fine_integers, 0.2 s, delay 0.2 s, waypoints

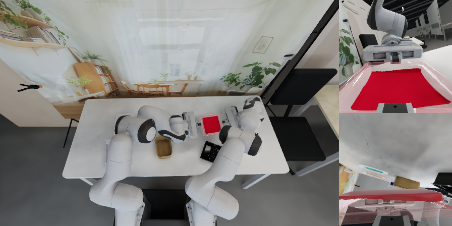R 556 -429 112, -19 96 -21, -93 -24 -27, 0. L 531 -243 112, 20 -96 -20, -95 -13 -29, 0. Camera -148 -40 1255, 57 2 -82, 2 -100 -1
55617,-42925,11169,-16350,10018,10465,0,53086,-24342,11230,13639,-15136,14296,0

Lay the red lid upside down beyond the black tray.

56532,-41709,6653,-16152,12041,11246,0,53753,-26008,6749,15198,-13763,12587,0
